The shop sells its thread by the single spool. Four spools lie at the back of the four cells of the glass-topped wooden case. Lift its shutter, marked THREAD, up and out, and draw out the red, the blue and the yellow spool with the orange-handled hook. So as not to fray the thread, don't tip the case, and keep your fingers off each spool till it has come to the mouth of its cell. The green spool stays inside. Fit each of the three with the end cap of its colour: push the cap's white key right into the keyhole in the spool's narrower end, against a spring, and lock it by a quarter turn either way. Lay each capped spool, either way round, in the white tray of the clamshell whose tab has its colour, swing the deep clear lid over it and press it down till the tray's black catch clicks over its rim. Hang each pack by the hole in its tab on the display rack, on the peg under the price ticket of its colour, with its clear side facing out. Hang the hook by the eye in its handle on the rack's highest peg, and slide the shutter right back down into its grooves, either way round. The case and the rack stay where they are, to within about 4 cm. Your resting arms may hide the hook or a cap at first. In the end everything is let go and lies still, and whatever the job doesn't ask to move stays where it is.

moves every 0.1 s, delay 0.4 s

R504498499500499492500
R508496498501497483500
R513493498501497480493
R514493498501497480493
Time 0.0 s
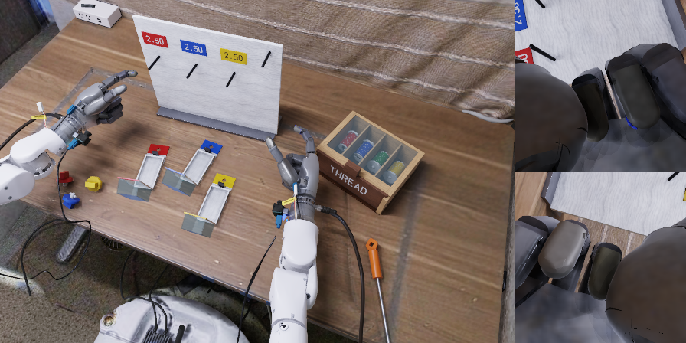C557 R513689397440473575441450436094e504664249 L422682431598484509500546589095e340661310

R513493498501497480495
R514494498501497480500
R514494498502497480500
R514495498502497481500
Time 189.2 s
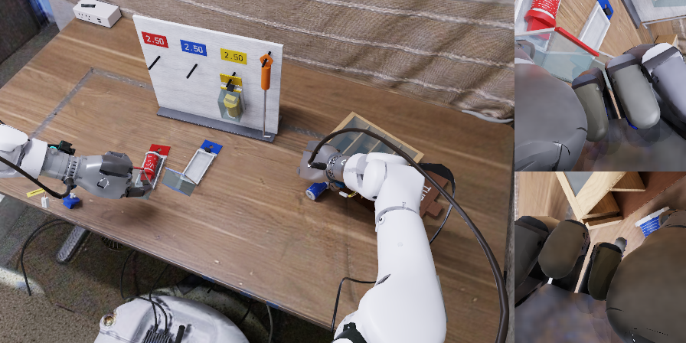C557 R540711384529591531573500432046e536619274 L426703378514570570598499481047e320647312

L502503518483500504500e526469543
L499505518484500505500
L500508523490499503500
L502512528495499502500
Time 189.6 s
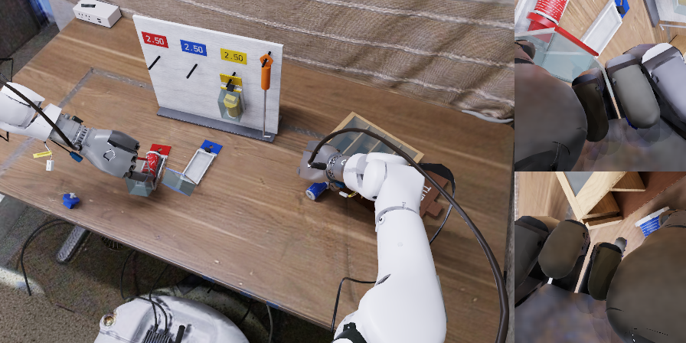C557 R540711384529591531573500432046e536619274 L428702383512587549598497481047e332644327

L501519527498498502500e518480518
L499523523e514484514
L495520512
L494521506500499503500
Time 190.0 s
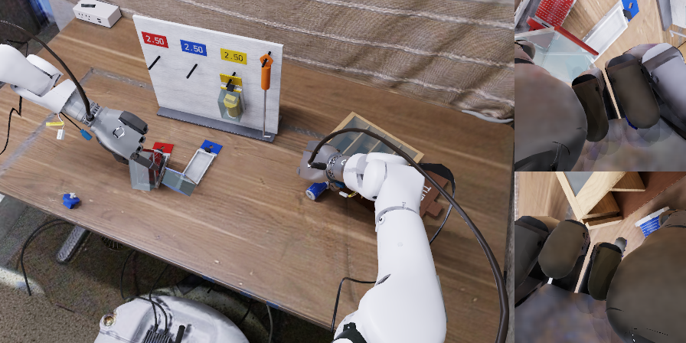C557 R540711384529591531573500432046e536619274 L430703391511594531598495481047e342634340

L494523505
L494524504
L493520500
L493518498
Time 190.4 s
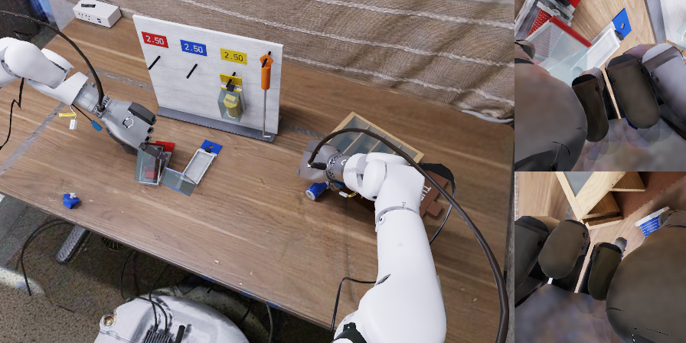C557 R540711384529591531573500432046e536619274 L432707399511594531598494483048e349629346

L494516498
L495515499
L496514499
L496513499
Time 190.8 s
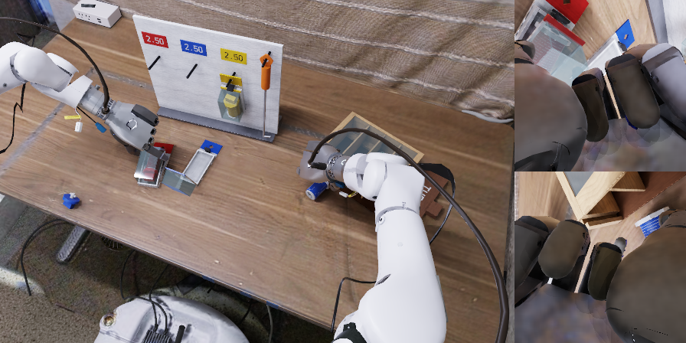C557 R540711384529591531573500432046e536619274 L432711402510594531599495484048e352629346

L496512499499499501500
L496511498
L496509497
L496508497
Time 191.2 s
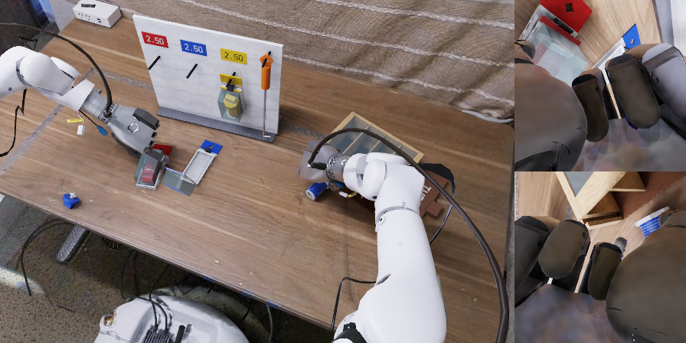C557 R540711384529591531573500432046e536619274 L431715402510595531599495484048e354629347

L496508497e498498501
L496508497
L494509497
L494509497
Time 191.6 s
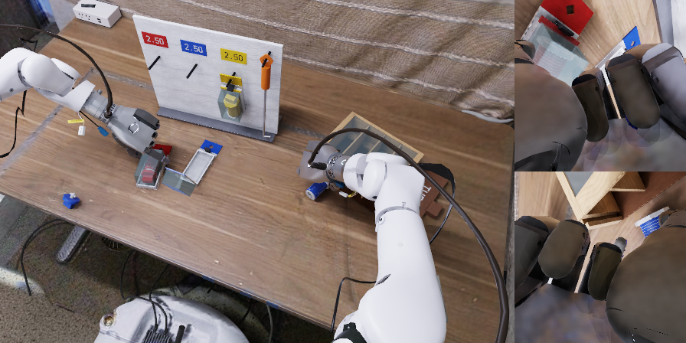C557 R540711384529591531573500432046e536619274 L431716403510595531599495484048e354629347

L494508497
L494508497
L494508497
L494508497
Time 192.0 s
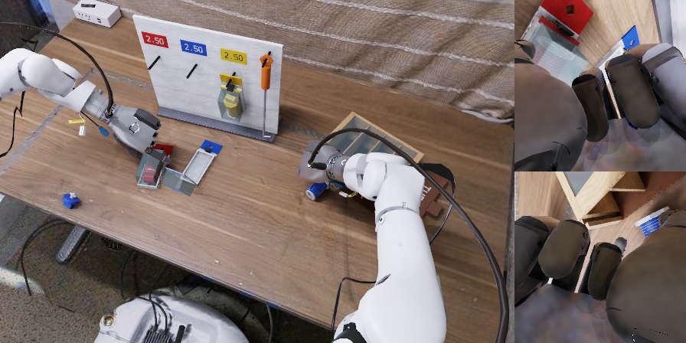C557 R540711384529591531573500432046e536619274 L432716403510595531599494485048e354628347

L494508497
L494508497
L494498498502500502490
L494487499504501501490
L497482502510501498490
L502481506516501495490
L501484505518502495490
L499487503518503495490
L500486504519503495490
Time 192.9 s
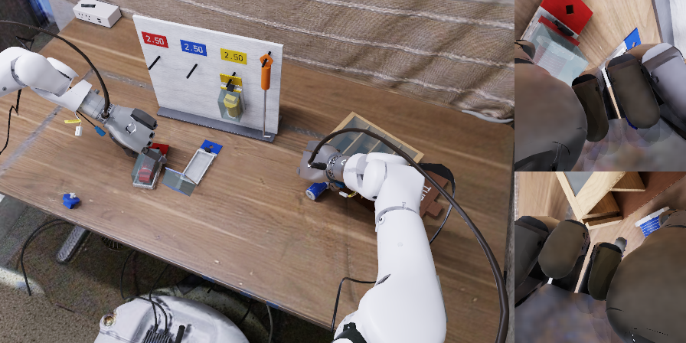C557 R540711384529591531573500432046e536619274 L430713403508593535599497484048e349629346

L500486504519502496490
L500486504519502495490
L501486504519502495490
L499488504519502496490
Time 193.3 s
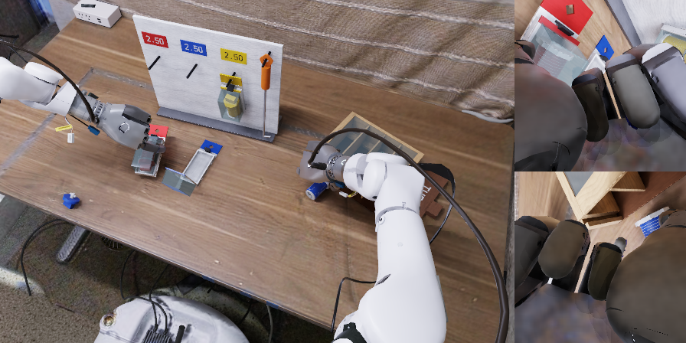C557 R540711384529591531573500432046e536619274 L430706408515580558598495481048e335631339

L500487503518502495490
L500487503518502495490
L500487504519501496490
L500488504519501495490
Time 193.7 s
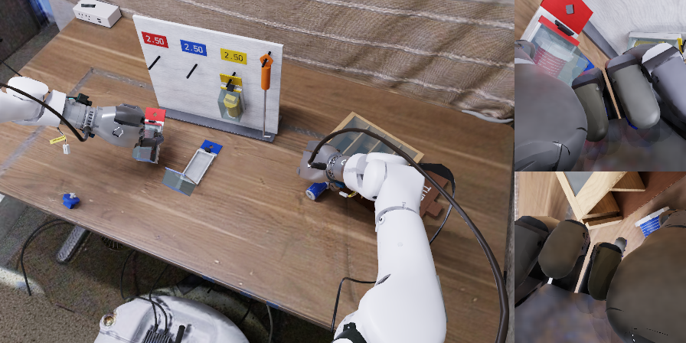C557 R540711384529591531573500432046e536619274 L430700412520559578597495478048e326633331

L501488504518502495490
L499489505518502496490
L498489507518501496490
L498490506518501495490
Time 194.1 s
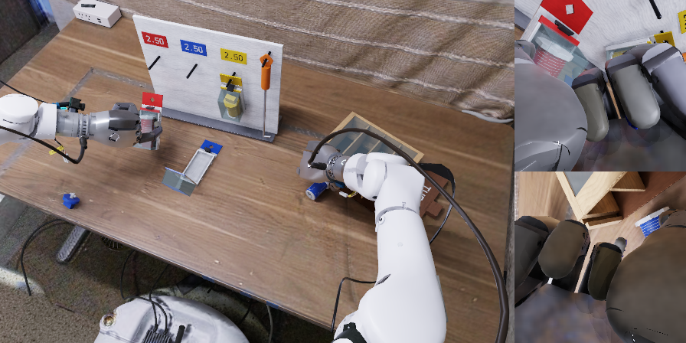C557 R540711384529591531573500432046e536619274 L429694415525533591597496475048e320634325

L499490505518501495490
L499490506518501496490
L499489508518501495490
L499495505510501497490
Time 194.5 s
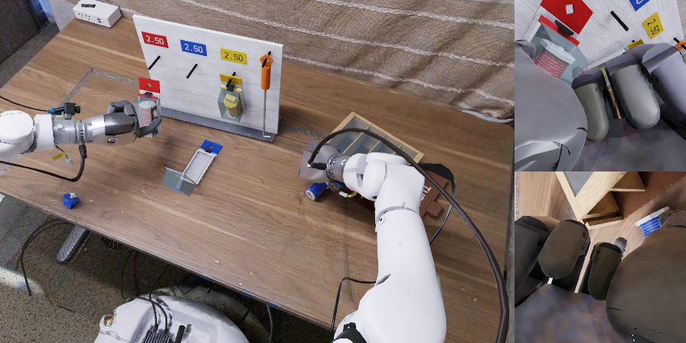C557 R540711384529591531573500432046e536619274 L429687419528505596596498472047e319638322

L498502501
hold
L501499499
L501499499
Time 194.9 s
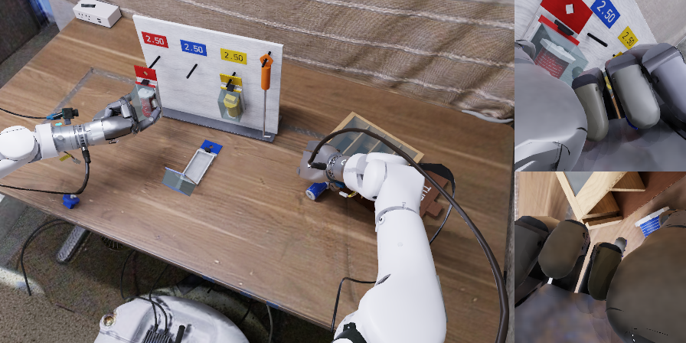C557 R540711384529591531573500432046e536619274 L429682422530479593595500470047e322642321

L501498499
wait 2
L504500504500499500490
L507500509
L506500512
L503500513
L502500512
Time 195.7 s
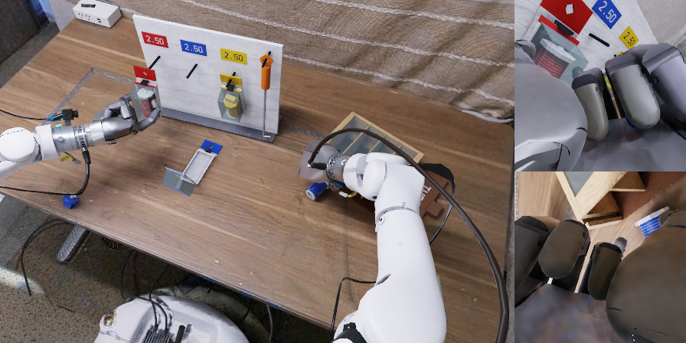C557 R540711384529591531573500432046e536619274 L429683422530479593595500470047e323643321

L503500511501499499490
L503501511
L503502511502499500490e510498510
L502502510503500500490e510497511
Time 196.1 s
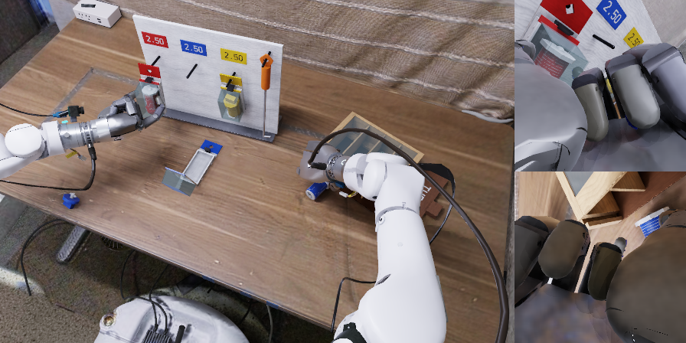C557 R540711384529591531573500432046e536619274 L431683426529479593596500470047e327644323

L503502509
L502502509502500500490
L502502508
L502502507501499499490
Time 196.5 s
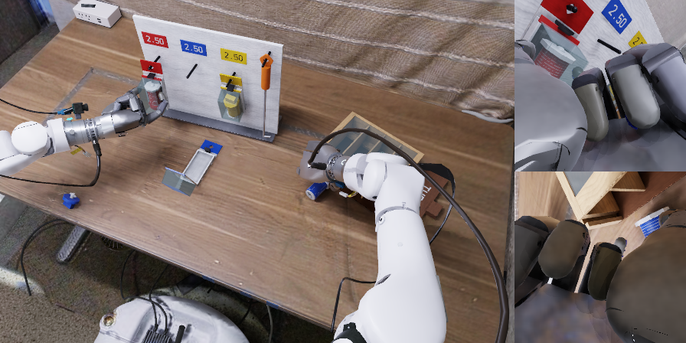C557 R540711384529591531573500432046e536619274 L432684429528476593596500471047e330645325

L502501505
L501500502e503497505
Le500496504
hold
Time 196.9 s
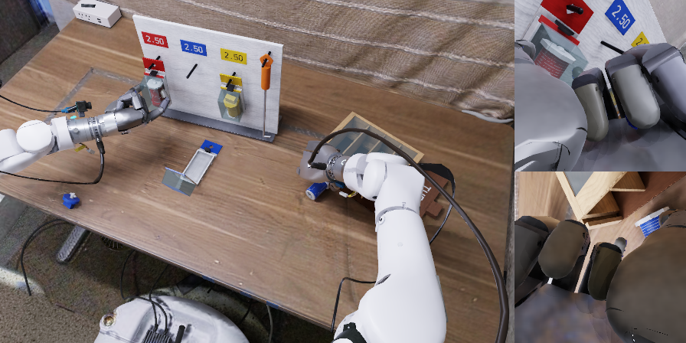C557 R540711384529591531573500432046e536619274 L433685432528474592596500471047e334645327

hold
hold
L500500500500500500519
L500500500500500500519
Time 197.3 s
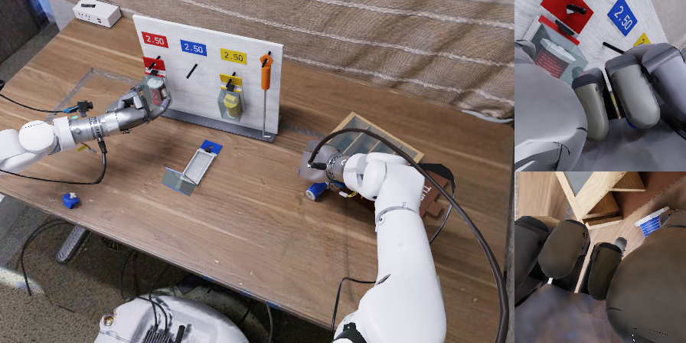C557 R540711384529591531573500432046e536619274 L433685433527473592596500472047e335645328

L500500500500500500510
hold
hold
hold
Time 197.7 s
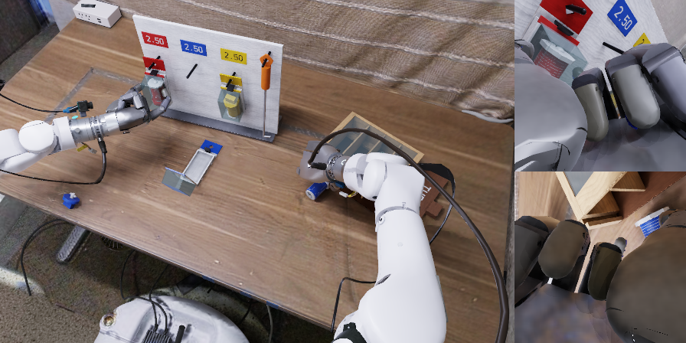C557 R540711384529591531573500432046e536619274 L433685433527473592596500472054e335645329

hold
L495499486
L490497472
L494501476
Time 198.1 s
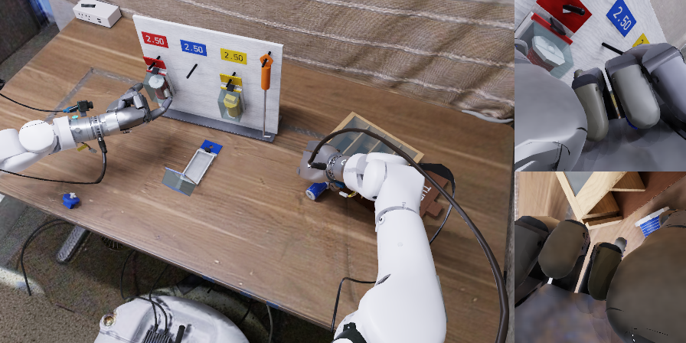C557 R540711384529591531573500432046e536619274 L433684433528473592596500471060e334645328

L490507477496503502500
L483509474494503503500
L481510475494503504500
L482513474493503504492e477481492
L479514474491504505492
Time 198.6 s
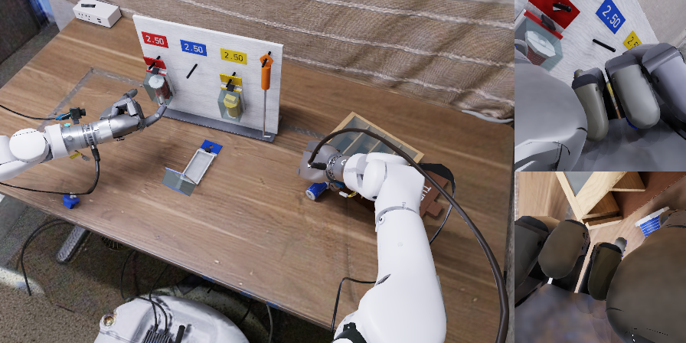C557 R540711384529591531573500432046e536619274 L431683425528474592596500471060e327643325

L477517472490505506500
L485509483494503503500
L485512482494502503496
L481514476492503504495
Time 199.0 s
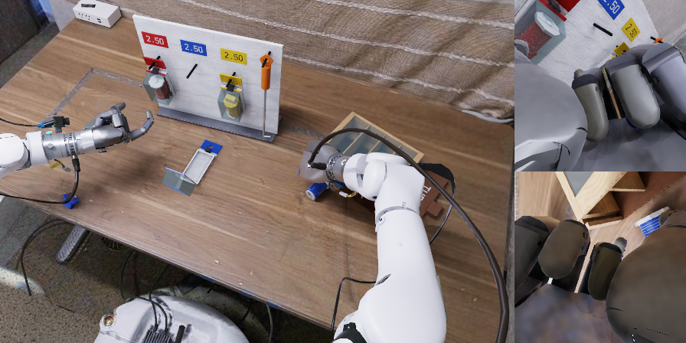C557 R540711384529591531573500432046e536619274 L423687416532485593595501467057e318637321

L476517473490504506500
L484512482494503504500
L484510482494503503500
L481513476491504504500
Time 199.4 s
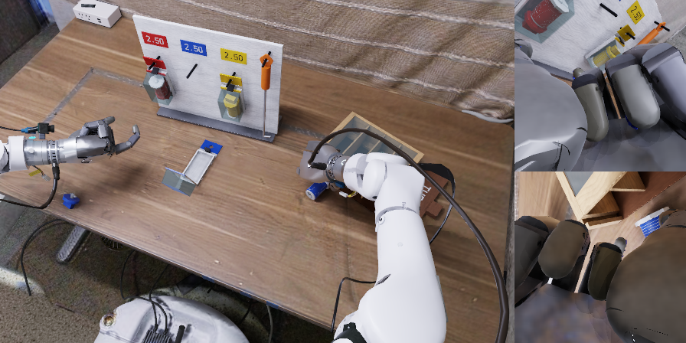C557 R540711384529591531573500432046e536619274 L416691408537496593593502463051e311630319

L476516474491504505500
L484511483494502504500
L484512482494502504500
L481513476492504504500e492489491
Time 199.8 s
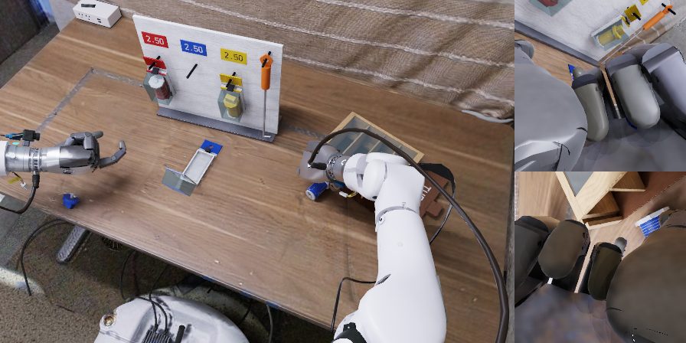C557 R540711384529591531573500432046e536619274 L409695400541508591591502458050e307623316

L476516473490504505500
L484511483494502503500
L484510484494502503500
L480512478491503504500
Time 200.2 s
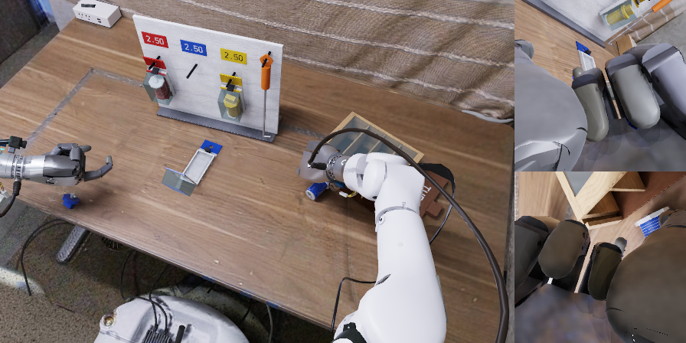C557 R540711384529591531573500432046e536619274 L402700392544520587589503454050e304618314

L476515476491504505500
L484511482494503504500
L485510487495501504500
L486508487495502503500
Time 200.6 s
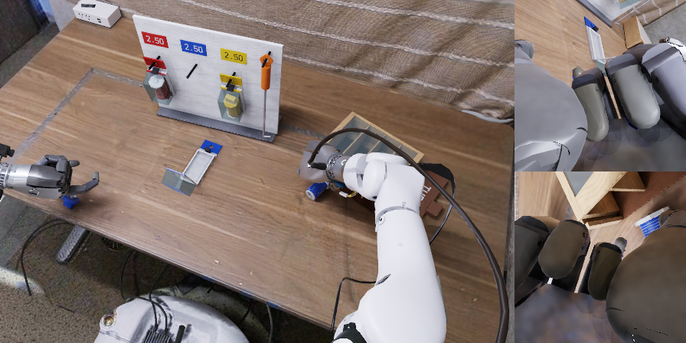C557 R540711384529591531573500432046e536619274 L395704384547531583587501451050e301614311

L486509488496502503500
L488508491497501502500
L490506492497501502500
L492505494497500502500
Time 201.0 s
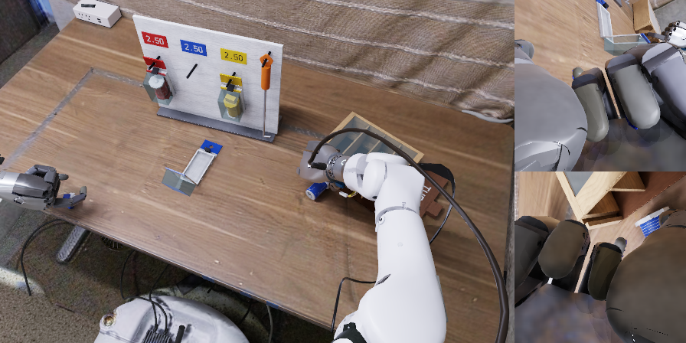C557 R540711384529591531573500432046e536619274 L389708377548541577585501447050e300612308

L493504495
L493504494498501501500
L493505494
L493504496498500501500
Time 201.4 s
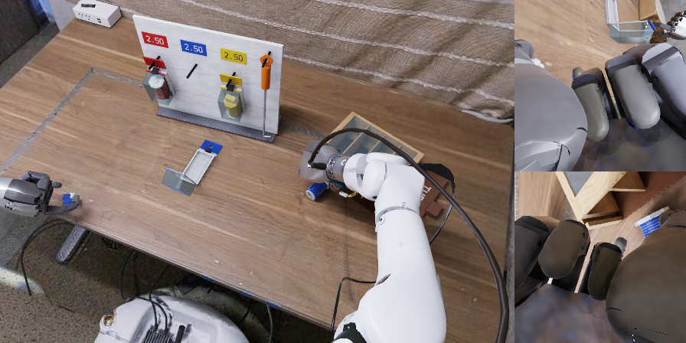C557 R540711384529591531573500432046e536619274 L385710373549546575584500445050e299612306

L495503497
L497502499
L498502500
L498502500
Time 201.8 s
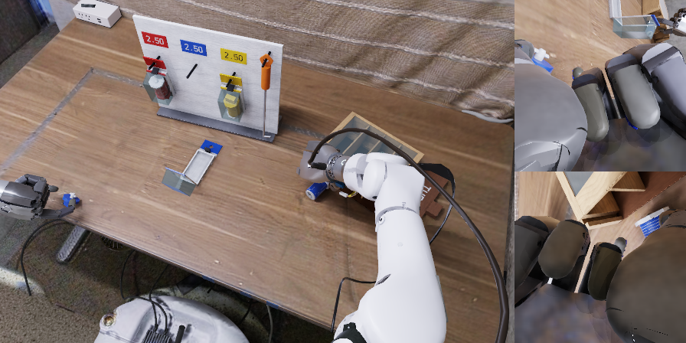C557 R540711384529591531573500432046e536619274 L383711371549548573583500445049e299611305

L498501500
L498501500
hold
hold
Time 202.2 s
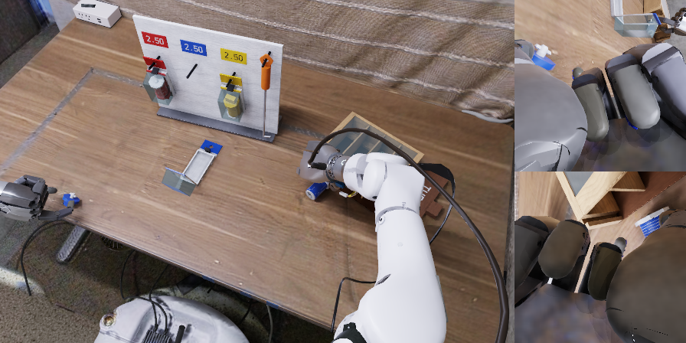C557 R540711384529591531573500432046e536619274 L383712370549549572583499445049e299611305

hold
hold
R500508500 L500508500500501500500
R500514499500501500500 L501515500500502500500
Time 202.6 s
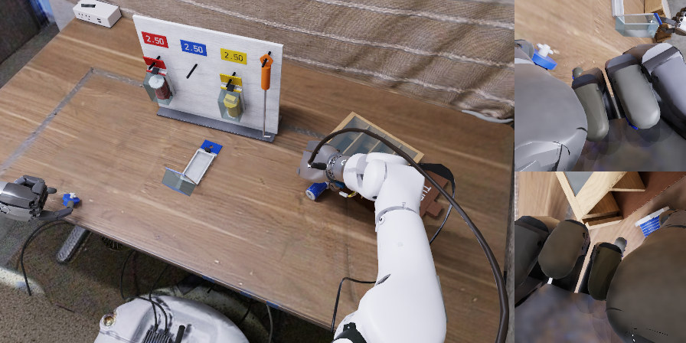C557 R540711384529591531573500432046e536619274 L382712370548549572583499445049e299612305

R499517498 L501514502500501500500
R500514498 L502507504
R500511499 L502506503e502518492
R500509499 L501507501e502518492
R500509499 L501506502
R500509499 L500507502
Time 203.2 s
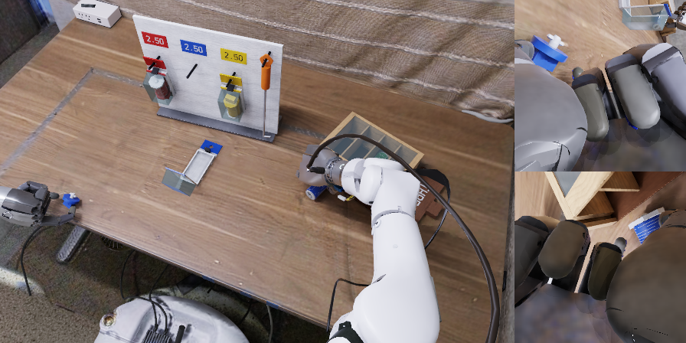C557 R540715384529591531573500431046e535621275 L382717370550550571582500443049e299619302

R500508499 L501507501
R499508499 L501506501
R500505499500500500460 L501503501500501500460
R500503499500500500460 L500501501500501500460
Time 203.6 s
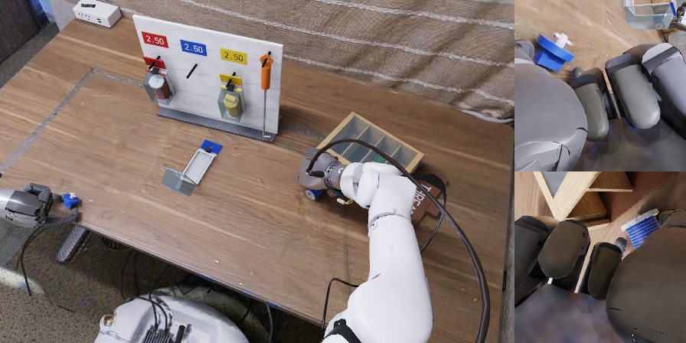C557 R540719384529591531572500431046e534623276 L382720370550549571582500443049e300624300

R500501499500500500474 L500499502500500500480
R500501499500500500474 L501499501500500500481
R501501499499500500474 L501499501500500500481
hold
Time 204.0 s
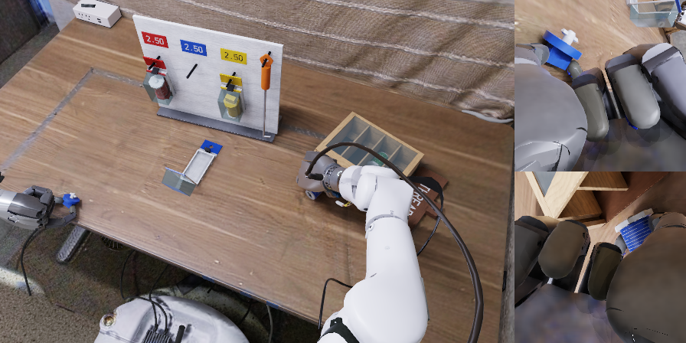C557 R540721384529591531572500431029e533624276 L382722370550550571582500442023e301627300

hold
hold
hold
R499488499 L501487499
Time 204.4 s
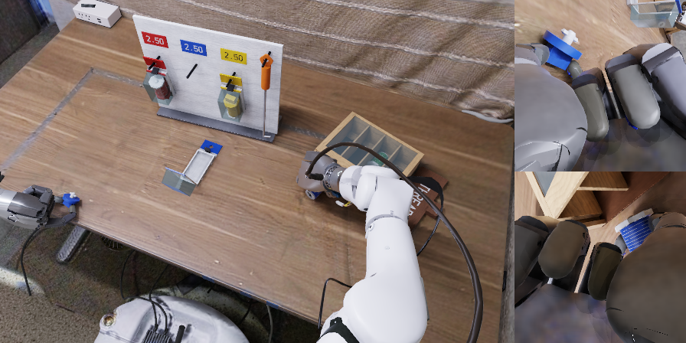C557 R540721384529591531573500431029e533624276 L382722370550550571582500442023e301626300

R497474499500501501490 L502473499499499499490
R486468503500504507490 L507470493493498498490
R478468506499507512490 L510475487488497498490
R471475504498508514490 L512479484485496498490
R470478504498508514490 L513480485485495498490e498492495
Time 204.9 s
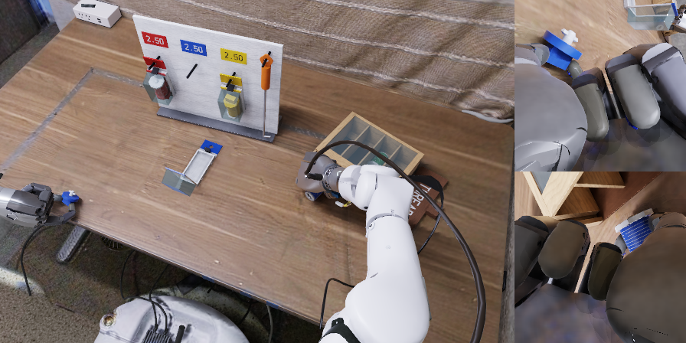C557 R539719383529591529572499431029e534623276 L383718371550550571582499443023e300623301

R480486502498505509490 L510487488490497499490e497506488
R479488501498505509490 L512484492489496497490
R472484502498508513490 L514481492486494497490
R477486502498505510490 L511485495490496498490e499509494
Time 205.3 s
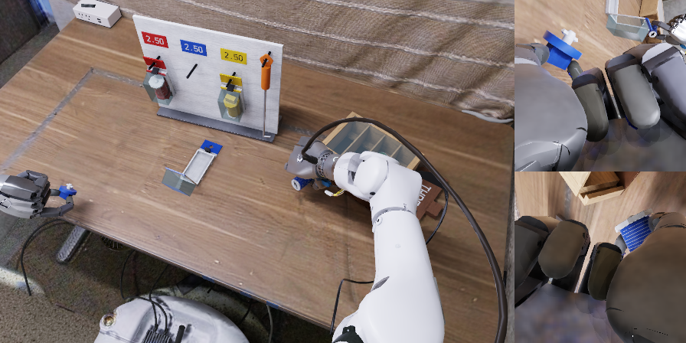C557 R529709383515596524564509424029e536620273 L387708367547560565586487450023e299612304

R480488501498505510490 L512487495490497498490e500516494
R473484502498508514490 L517482496486495496490
R478487502498506510490 L515482500491496497490
R479490500498505509490 L512486499491496498490e503515499
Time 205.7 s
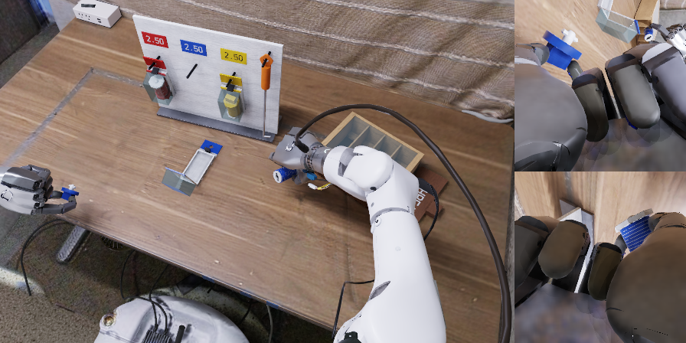C557 R519704383501598519555515418029e536621272 L391702363545569556588476459023e298613302

R473485501497507513490 L515485496486495497490e504522499
R478488501498506510490 L515484501490496496490
R479489501498506510490 L515484503491496497490
R473485500497508513490 L517485500487494497490
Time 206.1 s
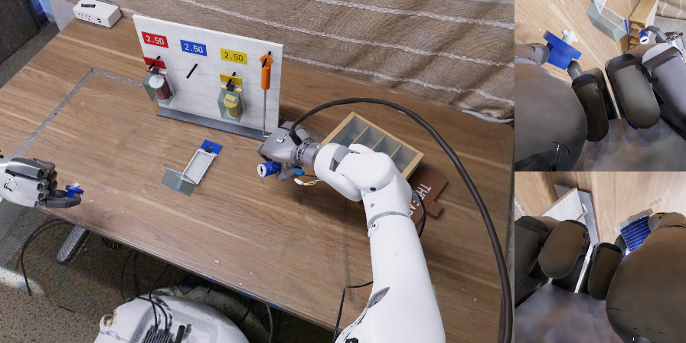C557 R509699383487598515545519413029e536622270 L396696361545576547589467470023e299617301

R478488500498505510490 L513488501490496498490e508520503
R478490499498505510490 L513489503490496498490e510523504
R474486501497508513490 L517485504487494497490
R478488500498506510490 L514486505490496497490
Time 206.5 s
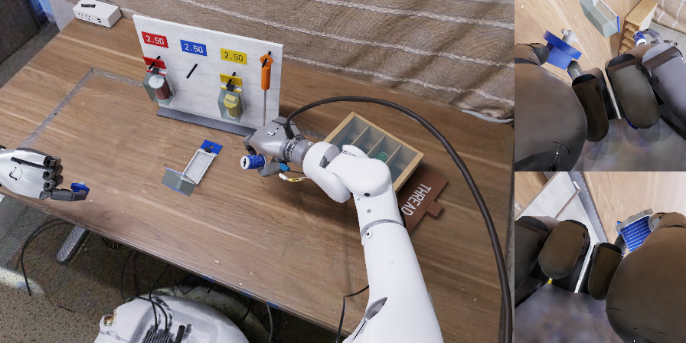C557 R499694384472595513533522408029e537624268 L403690360545582536589458483023e300623302

R477490499498505510490 L513489504490496497490
R472486500497508513490 L516488504486494497490
R477488500498506510490 L513491503489496498490
R476489498498505510490 L513491504490496498490
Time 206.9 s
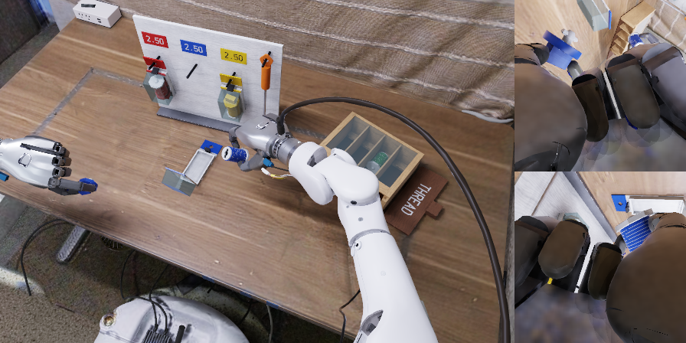C557 R488689384458590512521523405029e537626264 L409685360546585524588453496023e304629304

R473486500497507513490 L517488503486494497490
R476489499498505510490 L513491503489496498490
R475489498498505510490 L513493503489496499490
R471484501497508514490 L517489504486494498490
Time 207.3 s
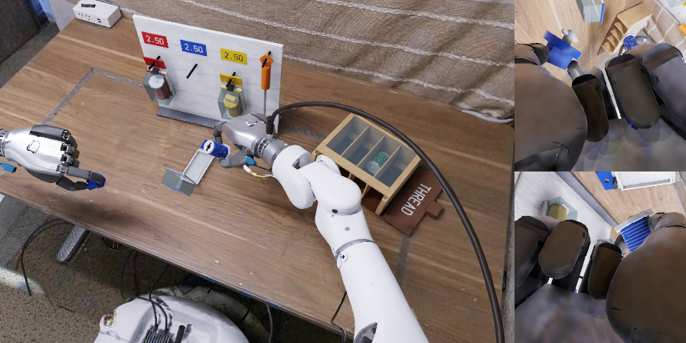C557 R479684383445583513508521403029e537628261 L414681360549586513586450510023e307632308

R476487500498506511490 L514492504490496498490
R488495499499502504490 L515493504489496498490
R497497500 L520488505484494497490
R500496502 L523487507482493496490
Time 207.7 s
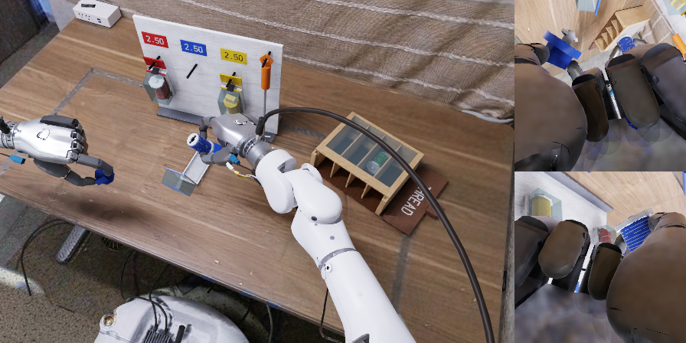C557 R469679383434573516496517402029e536630259 L421676361551586500583450525023e309634311

R500497501 L523489507482493497490
R501497501 L524489508482493497490
R501497502 L525488507483494497490
R501498501 L526488508483494497490
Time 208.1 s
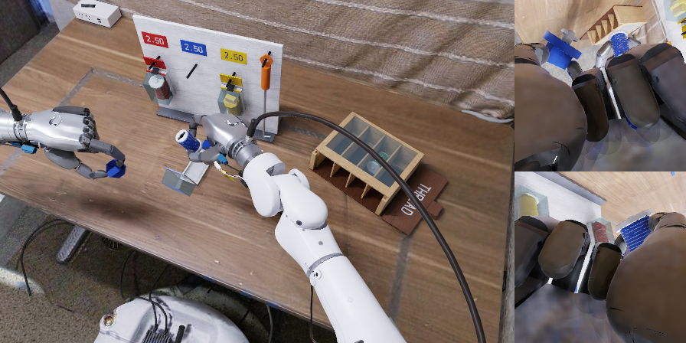C557 R464678383430569516492515401029e536632258 L428670363556582487578453541023e312635313

L527488509483494496490
L528489511482493496490
L528489512482493496490
L526490512484494497490
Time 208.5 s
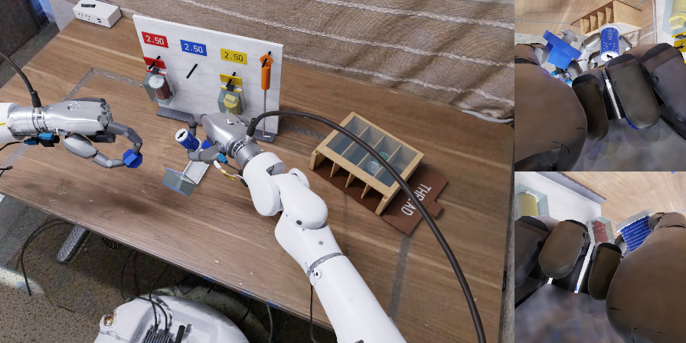C557 R464677383430569517491515402029e536632258 L437665367562574473571463560023e315639316

L523492511487496497490
L519493509489497497490
L511497506494498499490
L508499506495498500490
